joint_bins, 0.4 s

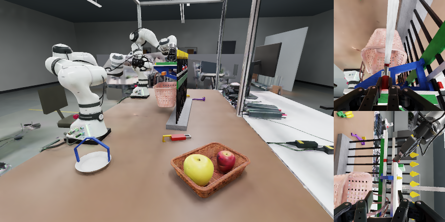R joints -20 -77 87 -116 5 146 -13, 204 121 399, 96 19 -21, 20 5 98, 52. L joints -44 -32 16 -145 -37 132 -98, 373 230 403, 4 -69 -73, 100 5 1, 16. Camera 556 -1301 454, -14 94 -32, 99 14 0

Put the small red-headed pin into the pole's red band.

128 128 128 128 128 128 128 150 127 129 128 126 126 131 131 1
